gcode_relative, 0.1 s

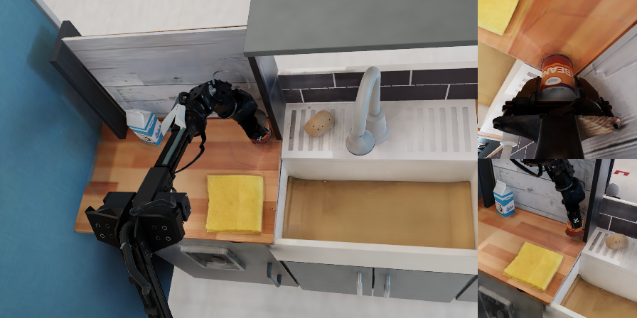R 422 -43 69, 21 -29 -93, 83 56 1, 43. Camera 9 -246 797, 41 27 -87, 11 -96 -24

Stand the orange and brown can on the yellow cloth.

G91 G1 X0.0 Y-0.6 Z-6.8 A0.1 B-0.2 C0.0 S26.6
